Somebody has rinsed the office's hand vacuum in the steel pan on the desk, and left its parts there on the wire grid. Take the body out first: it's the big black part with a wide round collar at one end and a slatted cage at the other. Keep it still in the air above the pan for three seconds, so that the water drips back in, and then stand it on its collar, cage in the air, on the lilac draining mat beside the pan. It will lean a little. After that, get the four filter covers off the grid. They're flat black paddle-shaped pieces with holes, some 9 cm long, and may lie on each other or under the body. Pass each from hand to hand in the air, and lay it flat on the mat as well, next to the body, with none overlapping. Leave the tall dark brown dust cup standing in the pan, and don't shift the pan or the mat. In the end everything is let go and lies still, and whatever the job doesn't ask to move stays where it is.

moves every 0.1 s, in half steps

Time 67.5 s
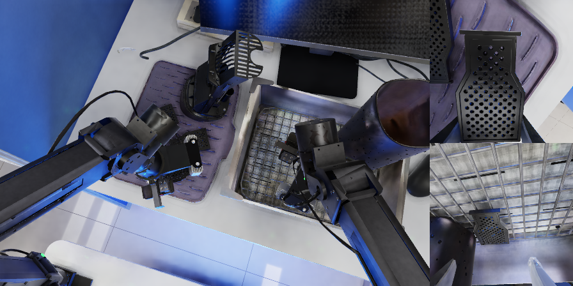C573 R553673303521588543411500545065 L472682294515599502521499402051

hold
hold
hold
hold
R504528512 L502514502500498502490
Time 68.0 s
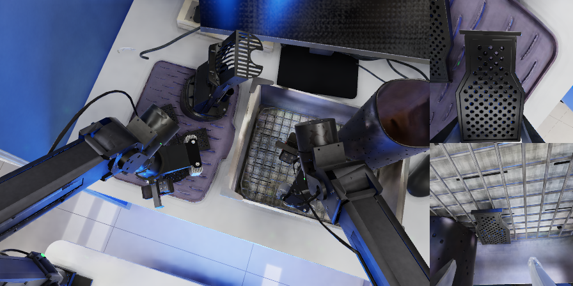C573 R554674303522588543411500545065 L472683294515599502521499402051

R511554524500500498500 L502528506498498506490
R511560526 L504530506498498506490
R505536518 L504528506498498506490
R501518514 L506528508500498504490
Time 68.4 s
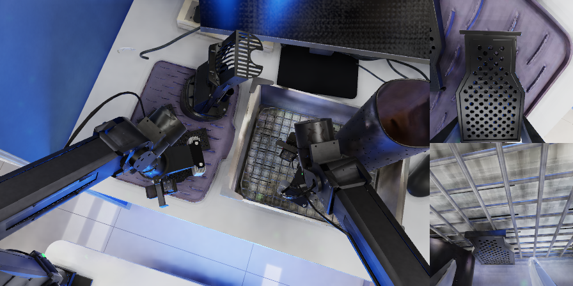C573 R556683306523588542411502545065 L472688294510599500522498403051

R500524512 L506524506500498504490
R502538510 L504518506
R502534508 L502508502
R500524508 L502502502
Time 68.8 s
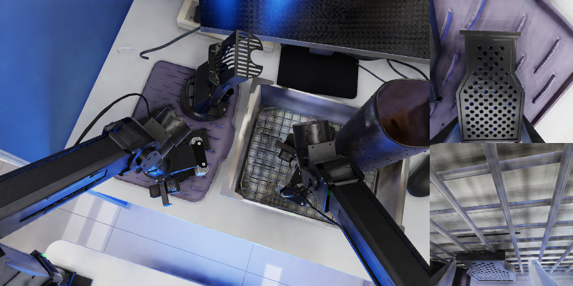C573 R557688307524588542411502545065 L473691295509600500523498403051

R496510506
R496504502
R496502500500498500460 L502502500500500500514
R496502500500498500460 L500502500500500502514
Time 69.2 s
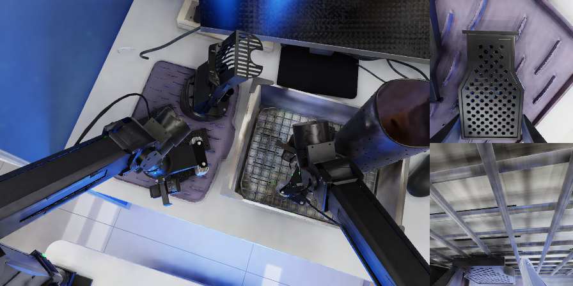C573 R557689308523587543411502545047 L473691295509600500523498403058

R498502500500500500468 L500500500500500502510
R502502500500500500477
R502502500500500500477
R500502500500500500477
